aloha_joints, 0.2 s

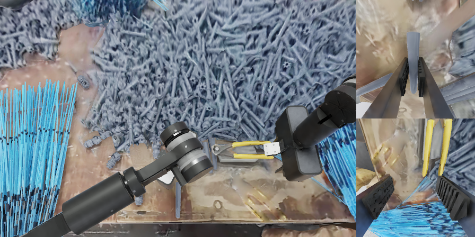R joints -49 77 60 -87 32 116 -59, 527 -240 124, 0 0 -100, 100 1 0, 60. L joints -124 -112 148 -56 -18 91 -120, 524 14 14, 0 -1 -100, 88 -48 1, 13. Camera 348 5 746, 42 1 -91, 0 -100 -1
[-2.162, -1.949, 2.583, -0.982, -0.318, 1.590, -2.102, 0.16, -0.856, 1.339, 1.055, -1.514, 0.562, 2.028, -1.035, 0.75]

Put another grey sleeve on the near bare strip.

[-2.166, -1.948, 2.581, -0.999, -0.321, 1.608, -2.105, 0.00, -0.856, 1.339, 1.055, -1.514, 0.562, 2.028, -1.035, 0.75]
